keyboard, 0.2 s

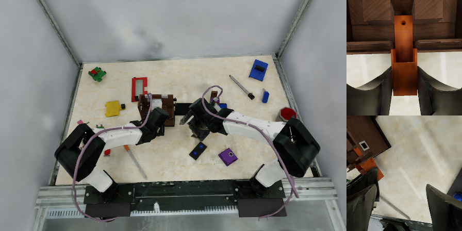R 30 870 449, -30 84 46, 65 53 -54, 75. L -113 919 482, 4 71 70, 100 -1 -6, 32. Camera 963, -3 86 51, 100 4 0

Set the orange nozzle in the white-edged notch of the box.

R> x1 L> w3 x32
